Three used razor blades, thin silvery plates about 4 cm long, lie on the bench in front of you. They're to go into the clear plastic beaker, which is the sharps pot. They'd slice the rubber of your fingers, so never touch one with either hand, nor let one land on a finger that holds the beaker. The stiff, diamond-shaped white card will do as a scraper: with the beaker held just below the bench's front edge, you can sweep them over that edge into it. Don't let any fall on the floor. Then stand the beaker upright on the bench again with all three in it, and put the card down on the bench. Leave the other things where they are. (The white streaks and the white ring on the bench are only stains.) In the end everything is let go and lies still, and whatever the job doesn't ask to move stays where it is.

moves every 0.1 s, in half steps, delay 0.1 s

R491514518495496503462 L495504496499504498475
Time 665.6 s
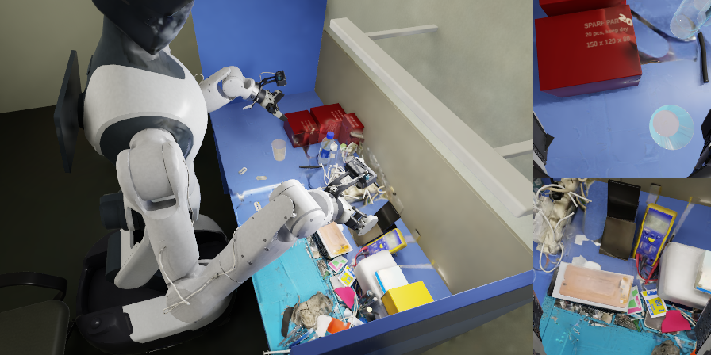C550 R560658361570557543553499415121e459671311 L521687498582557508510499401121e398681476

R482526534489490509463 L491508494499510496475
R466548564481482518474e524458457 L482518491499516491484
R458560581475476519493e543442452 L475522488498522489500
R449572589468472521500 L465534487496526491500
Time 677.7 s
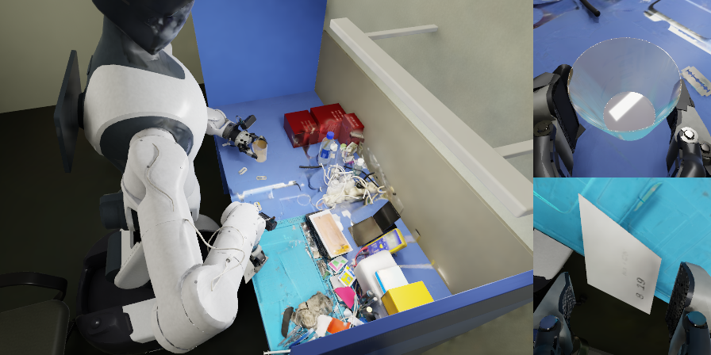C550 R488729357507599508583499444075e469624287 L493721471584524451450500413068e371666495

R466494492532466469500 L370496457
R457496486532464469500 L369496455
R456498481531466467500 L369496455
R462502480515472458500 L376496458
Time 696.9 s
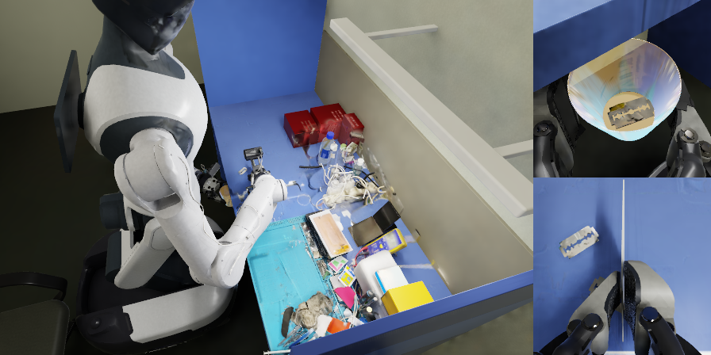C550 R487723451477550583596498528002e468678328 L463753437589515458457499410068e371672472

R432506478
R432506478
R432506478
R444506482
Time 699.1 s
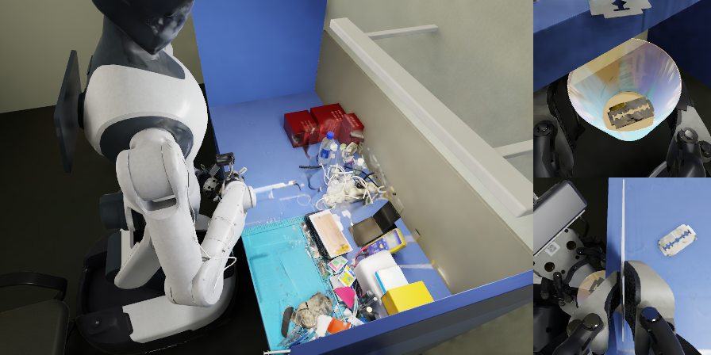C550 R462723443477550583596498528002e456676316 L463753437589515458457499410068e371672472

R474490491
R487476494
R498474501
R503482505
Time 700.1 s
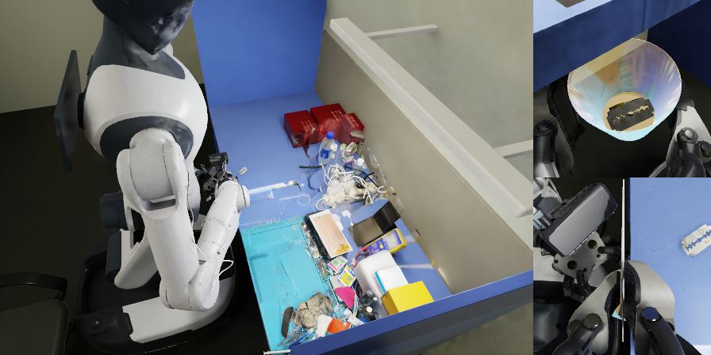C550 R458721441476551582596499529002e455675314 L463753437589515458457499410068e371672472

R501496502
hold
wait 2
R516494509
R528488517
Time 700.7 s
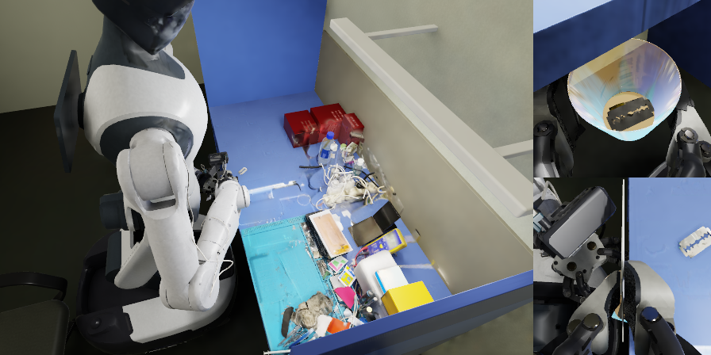C550 R458721442476551583596499529002e455675315 L463753437589515458457499410068e371672472

R558492536 L493500526
R576498552 L485500553
R596498568 L482500567
R602496573 L482502563
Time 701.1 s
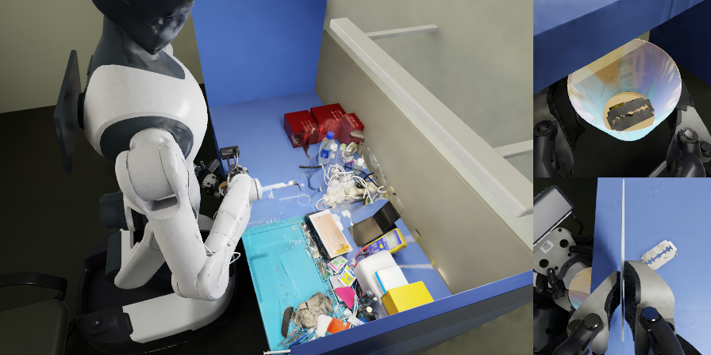C550 R472720451475551582596500529002e462678324 L461753446589515458457499410068e370671475

R586496560 L489502534
R564498546 L495502511
R531500525
R513500508
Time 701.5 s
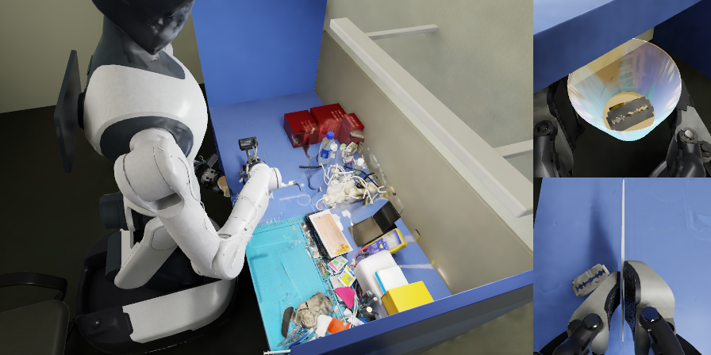C550 R485719461476550583596499528002e468680335 L459753450589515458457500410068e370670478

hold
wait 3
R493514504
R486526512
R484530508
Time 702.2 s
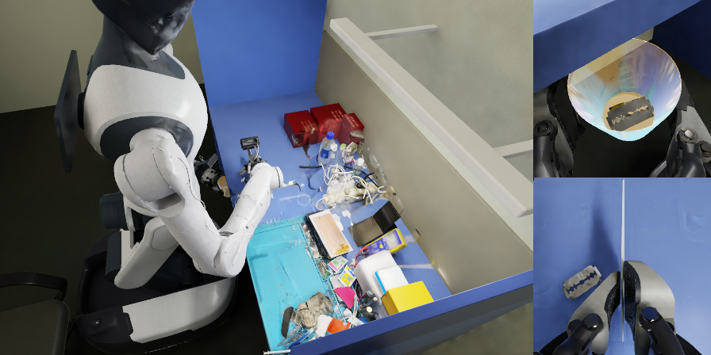C550 R485720461476551583596498528002e469680337 L459753450589515458457500410068e370670478

R485530503
R490518499
R489510498
R478508493
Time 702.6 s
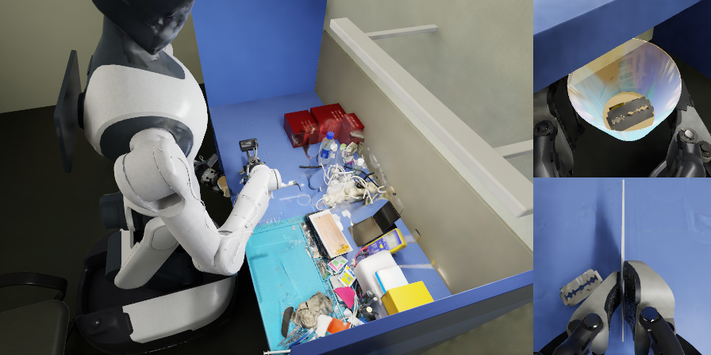C550 R484723463476550583596498528002e468681337 L459753450589515458457500410068e370670478

R466508489
R453510484
R446508481
R436508480
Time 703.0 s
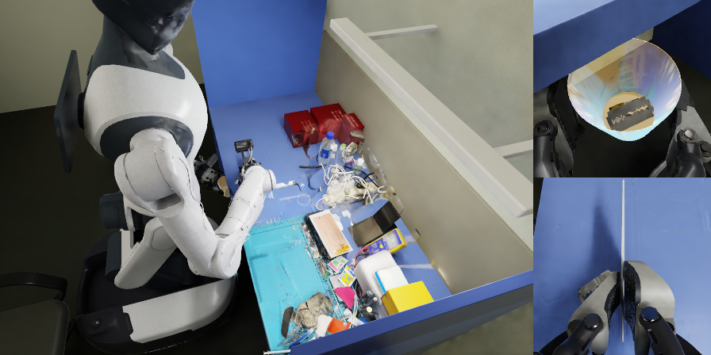C550 R478723461477550583596498528002e465681335 L459753450589515458457500410068e370670478

R431508479
R436508480
R447508482
R469508487
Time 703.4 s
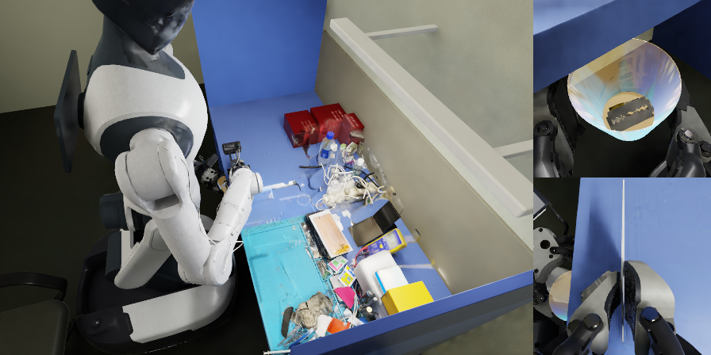C550 R467723458476550583596498528002e460681331 L459753450589515458457500410068e370670478

R483508492
R492508496
R495508496
R494508494
R495508496
R495508496
R495508496
R483508492 L499500496
R469506490 L501500490
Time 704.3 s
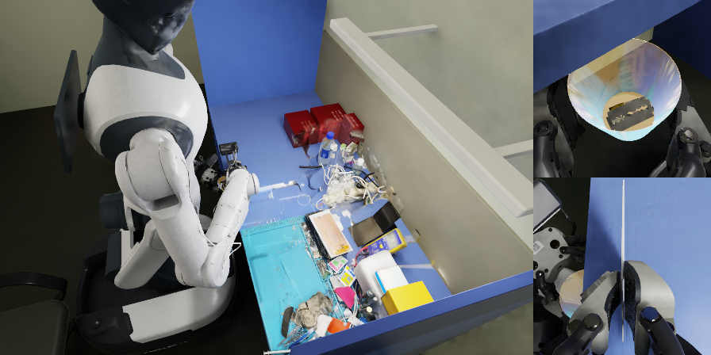C550 R465723458477550583596498528002e459681329 L459753450589515458457500410068e370670478

R459506486 L500500493
R458508485
R500500500500500500498 L500500500
R500500500
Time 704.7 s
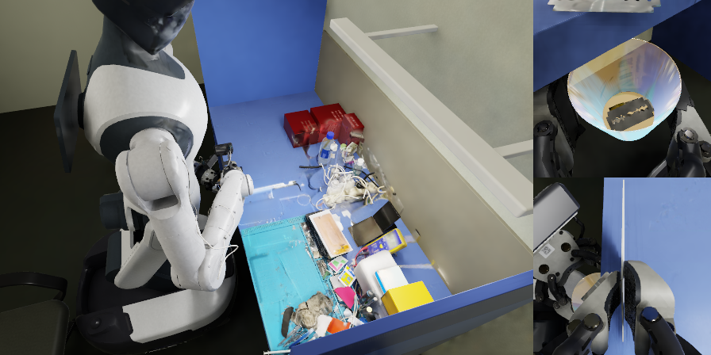C550 R460723456476550583596499529002e457681328 L459753449589515458457499410068e370670477

R507500500
R503500498
hold
hold
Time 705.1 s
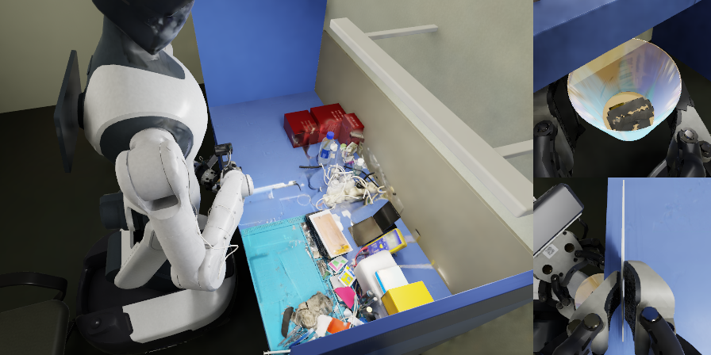C550 R460723456476550583596498529002e457681328 L460753449589515458457499410068e369670478

hold
R504482499 L476502507502504503490
R504464499499500498498 L453504512502508506490
R513456494502498489498 L432504517504510509490
R517460486504494481498 L429500519507510510490
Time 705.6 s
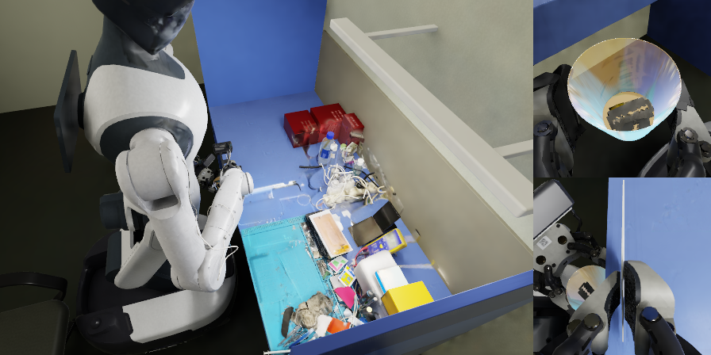C550 R461719455477551583596496529002e458680325 L452753451587519454453499412068e366667481

R530480466505488465498 L448476516504508507490
R538492453507484452498 L469452511501504504490
R540502442503482447498 L488412511
R539502440503480447498 L492386510
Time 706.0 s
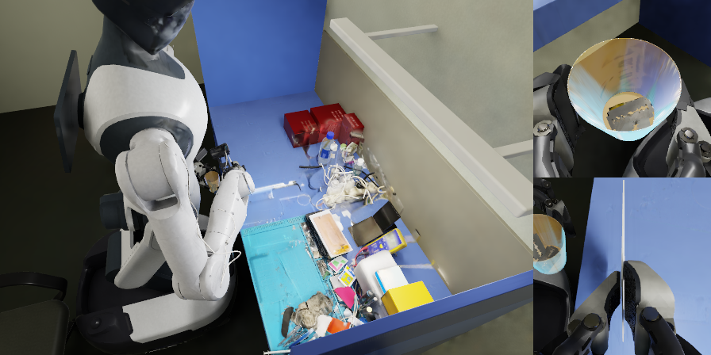C550 R468717447486554583586466537002e461675317 L444744453584524451450499413068e357656485

R539502440505480446498 L496380508
R541502439505480446498 L494388506
R538504438503480447498 L507420510
R541504439504480445498 L522446514
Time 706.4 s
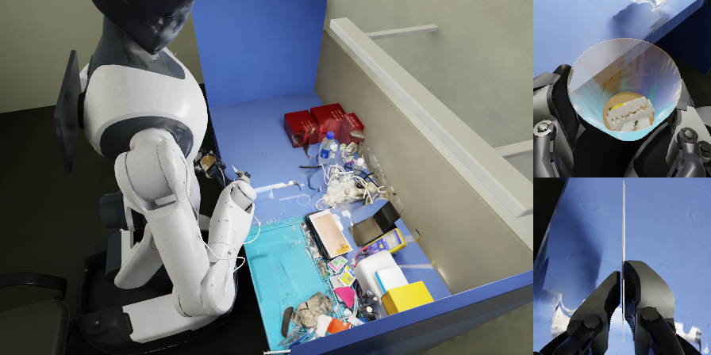C550 R475718436494555583564438546002e465666308 L444725455584523451450499413068e349644490

R539504440504480445498 L556474525
R538504438503480447498 L583490534
R534506446503484455498 L607494544
R533508452502486460498 L617496549
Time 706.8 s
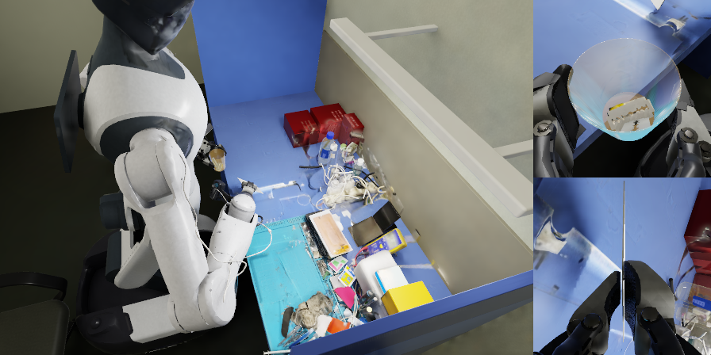C550 R483719424505552585528417549002e467657299 L456721460584524451450498413068e350645492

R519518468500490476498 L596502542
R511526481498496487498 L572508531
R504528495 L540516517
R498528501 L522516507
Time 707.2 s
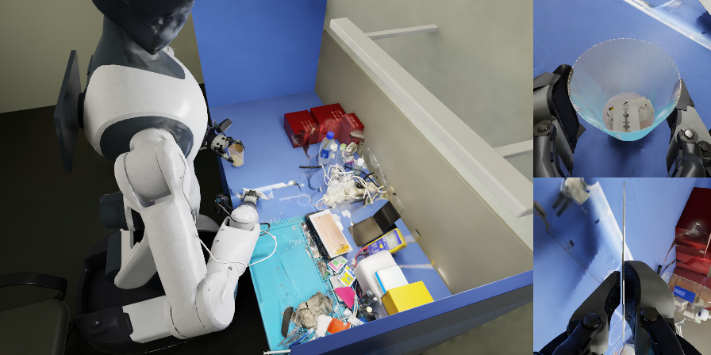C550 R487724418509551585510414550002e467654297 L474722467584523451450500413068e359655495

R497528502 L507522503
R495526503 L503522501
R498514504 L500514500
R496504505 L502504499
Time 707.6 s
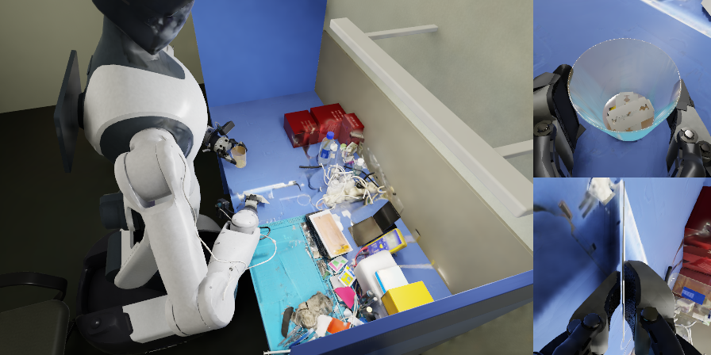C550 R487729418509551585510414550002e467656298 L474725468584523451450499413068e361658495

R496498505 L500504500
R498498504 L500504500
R498498504 L498504501
R497498502 L498504501
L498504501
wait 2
R499500503500500500514 L498504501501500502529
R498502504500500500512 L498504501501500502529
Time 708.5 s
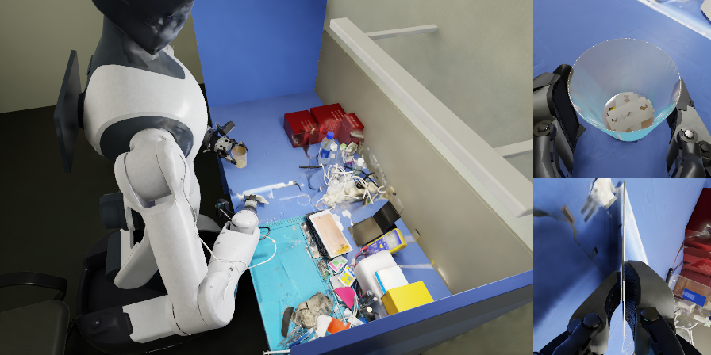C550 R487729418509551586510414550003e467656298 L475725467584523451450499413071e361658495

R497500495500500500509 L476496514500500500522
R497500488 L453490527499500498505
R495498474 L433476540
R492496470 L424462544
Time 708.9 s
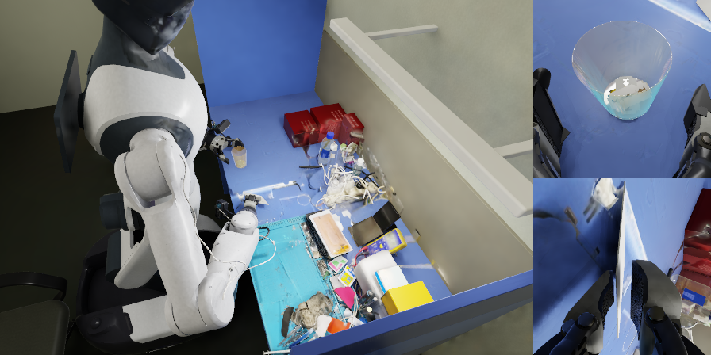C550 R486728417509551586510414550013e466655298 L468724471584523451450499413095e358653496

R490492463 L439450534
R489488459 L457446522
R490472461500500500537 L481464511
R490460461500500500537 L492486503
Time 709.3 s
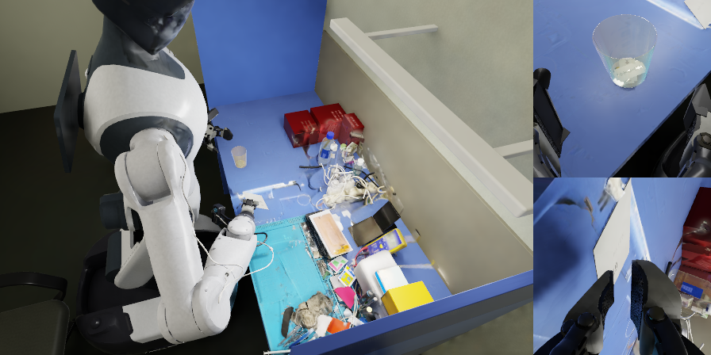C550 R484725410508550586510414550024e465648293 L457715478584523451450499413095e352642500

R493452468500500500525 L500496500
R497452473497500499507 L502494499
R500470486 L502494499
R504490495 L502496499
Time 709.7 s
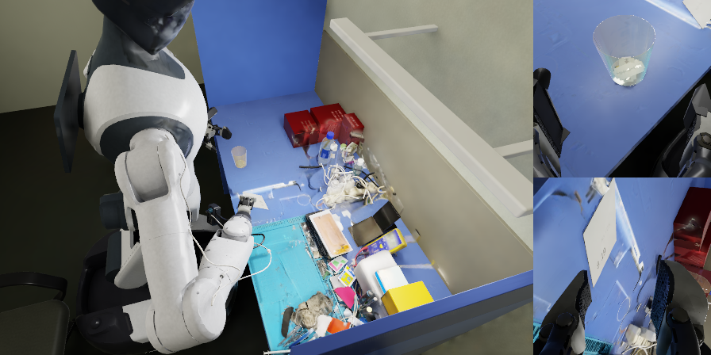C550 R482717405507550586510414550049e465640289 L457715478584523451450499413095e351640500

R506500498
R504500499
R504500499
R504500499
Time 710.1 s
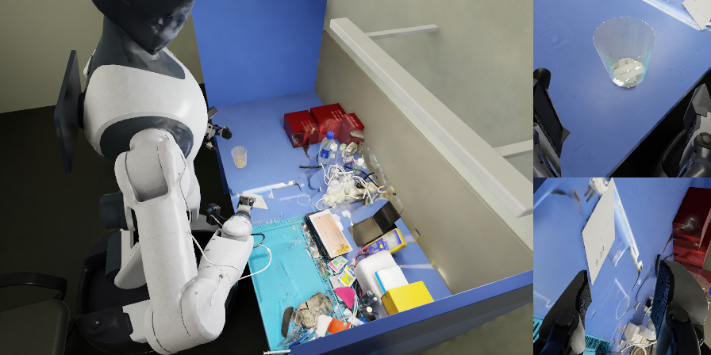C550 R482716405508551586510414550049e464639288 L457715478584523451450499413095e351640500

hold
hold
hold
hold
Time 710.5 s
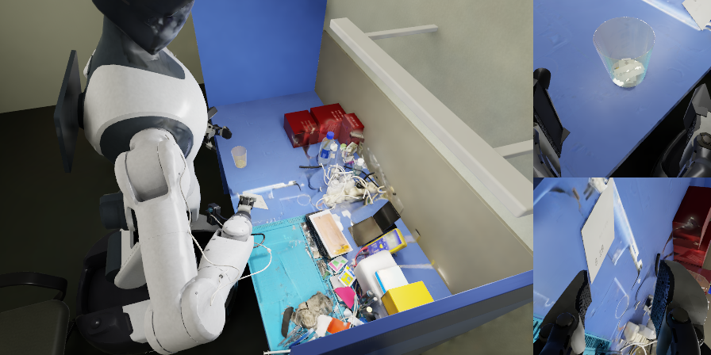C550 R482716405508551586510414550049e465639288 L457715478584523451450499413095e351640500

hold
hold
hold
hold
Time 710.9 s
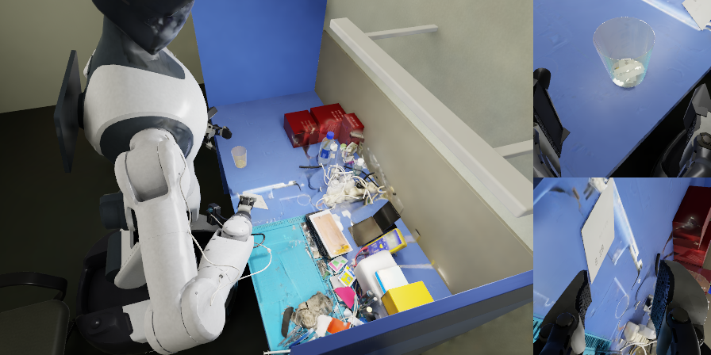C550 R482716405508551586510414550049e465639288 L457715478584523451450499413095e351640500

done
